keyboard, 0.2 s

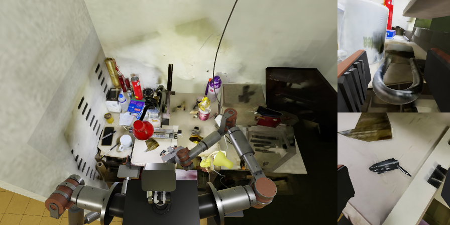R -25 1173 502, -37 73 58, 85 0 53, 71. L -298 1339 534, 9 -5 99, 99 -14 -9, 44. Camera 1373, -2 82 57, 100 2 0

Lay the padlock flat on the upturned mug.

L> a16 r20 s49 k2 q2 l4 x44
